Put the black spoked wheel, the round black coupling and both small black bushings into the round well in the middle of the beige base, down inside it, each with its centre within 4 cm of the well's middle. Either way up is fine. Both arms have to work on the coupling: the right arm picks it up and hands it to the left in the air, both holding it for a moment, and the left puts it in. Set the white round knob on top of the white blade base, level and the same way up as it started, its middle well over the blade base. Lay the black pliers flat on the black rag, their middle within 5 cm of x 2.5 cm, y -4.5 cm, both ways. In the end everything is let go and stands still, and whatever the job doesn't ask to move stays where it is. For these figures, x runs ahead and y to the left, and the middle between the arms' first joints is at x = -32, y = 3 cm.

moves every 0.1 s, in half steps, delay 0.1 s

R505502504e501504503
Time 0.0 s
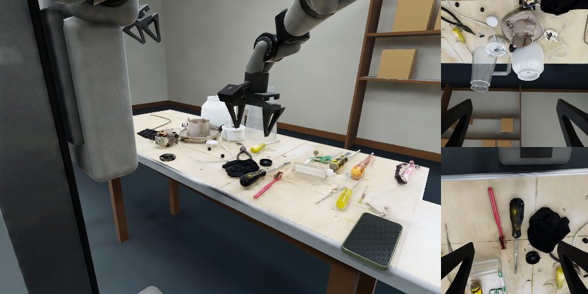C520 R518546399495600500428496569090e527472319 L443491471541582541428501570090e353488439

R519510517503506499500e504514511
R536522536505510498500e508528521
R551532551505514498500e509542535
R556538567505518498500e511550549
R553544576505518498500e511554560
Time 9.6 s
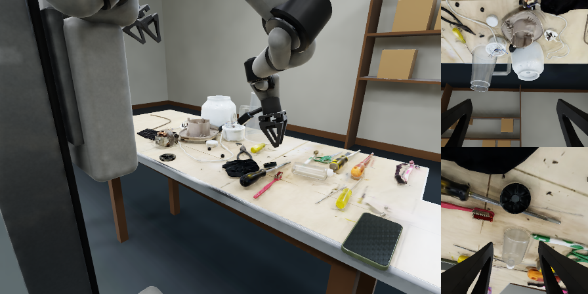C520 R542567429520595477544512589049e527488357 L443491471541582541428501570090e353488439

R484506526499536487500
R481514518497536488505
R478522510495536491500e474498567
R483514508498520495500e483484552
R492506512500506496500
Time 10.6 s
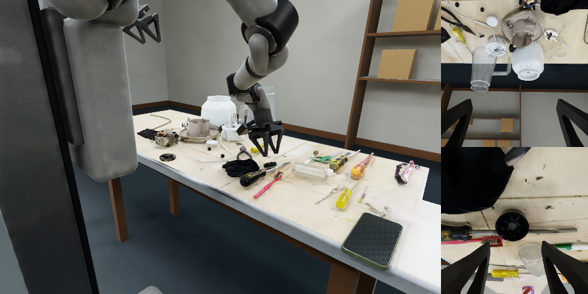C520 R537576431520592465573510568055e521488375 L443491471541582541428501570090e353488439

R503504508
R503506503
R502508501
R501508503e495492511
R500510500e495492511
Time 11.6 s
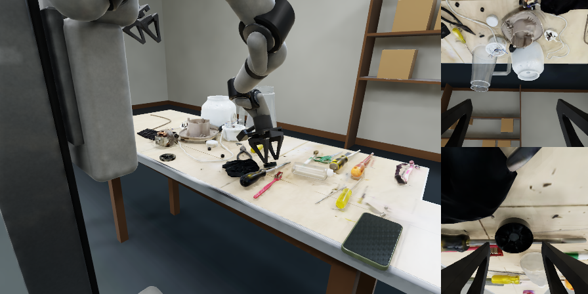C520 R538579431521592466573508568055e520488377 L443491471541582541428501570090e353488439

R500510500
R499510502
R499508502
R501504503
R499500506e497494507
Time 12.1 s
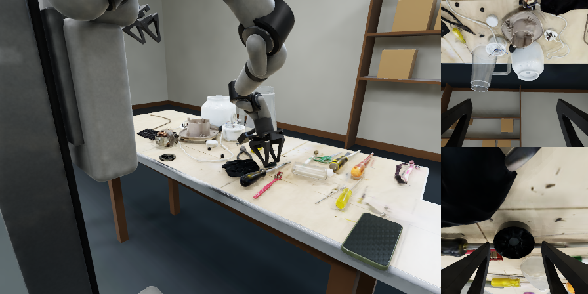C520 R539581430521592466573509567055e520489377 L443491471541582541428501570090e353488439

R499500506e496494509
R498500504
R499496506
R498498504
hold
hold
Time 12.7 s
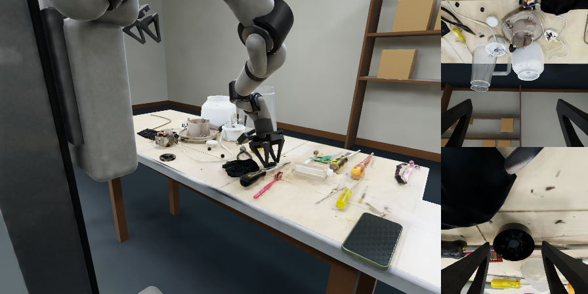C520 R539582430521592466573508567056e520488377 L443491471541582541428501570090e353488439

hold
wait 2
R496506494
R494512489
R497516488
R502518486
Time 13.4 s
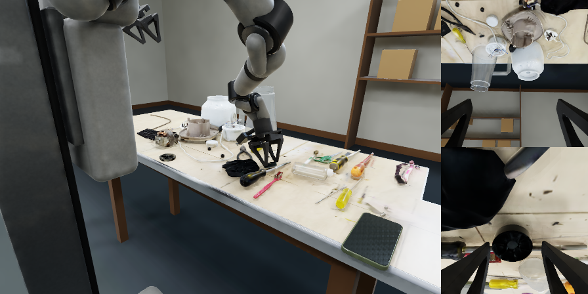C520 R538582431522592468572507569056e520489377 L443491471541582541428501570090e353488439

R502514486497504501474
R503508488498504499474
R503504493498504499485
R503504493500502500490
R501504492499502502490
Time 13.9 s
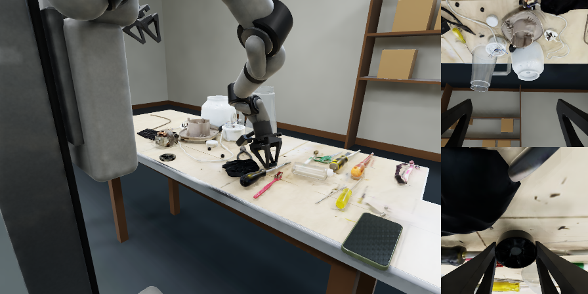C520 R538584430522592467573507568041e520488375 L443491471541582541428501570090e353488439

R501504494499502502490
R501480492
R501456492
R514428498512494503490
R529410504527488503490
R549404498534486502490
R560406488533488504490
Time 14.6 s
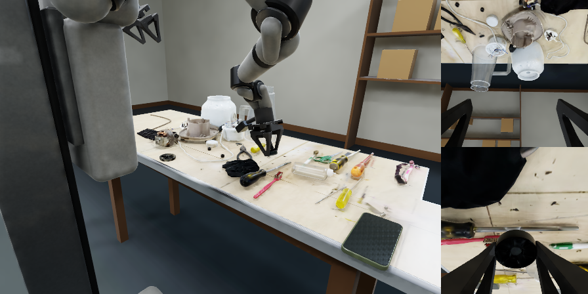C520 R540569430519596482567500574041e526480364 L443491471541582541428501570090e353488439

R560406488533486504490
R558404489533486504490
R553406489533486504490
R555406490533486504490
R546422490533486504490
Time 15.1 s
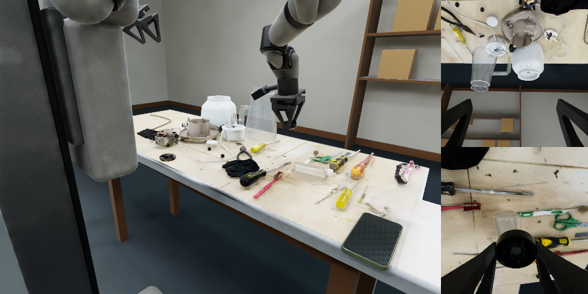C520 R552546429514598514557481580041e530468341 L443491471541582541428501570090e353488439

R536436492532486506490
R515472491518492504490
R506494492
R496500500
R496498505
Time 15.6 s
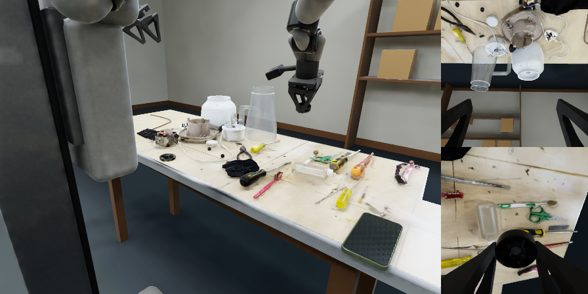C520 R558537427511595528553470579041e529462331 L443491471541582541428501570090e353488439

R496498505
R497498503
hold
hold
hold
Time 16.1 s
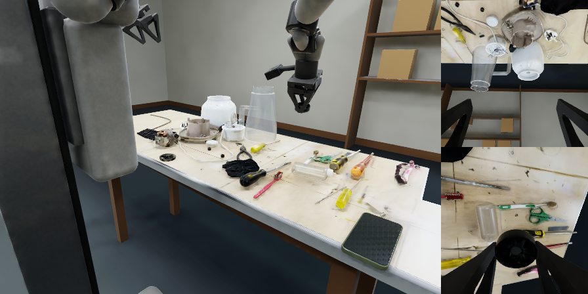C520 R557537428511595529553470579041e529462331 L443491471541582541428501570090e353488440

hold
L500502500e500500500
L503504503497498501500e501500503
L507508510496498500500e503500508
L510514513491496500500e504500511
L512516516491494500500e507498514
L515520520491494500500e508498517
L519524522489492500500e511496520
